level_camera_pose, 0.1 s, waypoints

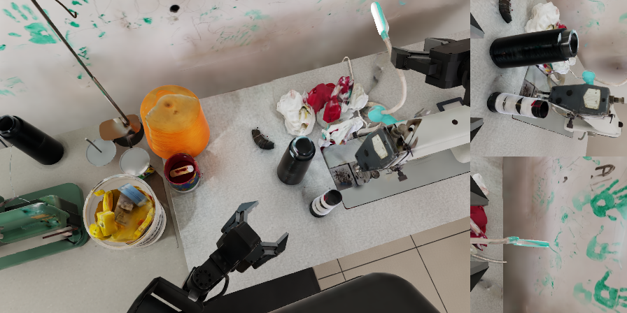R 319 479 378, -26 63 74, 95 3 30, 61. L 74 685 106, 66 45 60, 67 0 -74, 81. Camera 822, 0 94 34, 100 0 0
R580620344474563574595503530061 L518671276566545560567500426081

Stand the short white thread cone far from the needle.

R577620357488568572598495521060 L531674276568544559566500425080
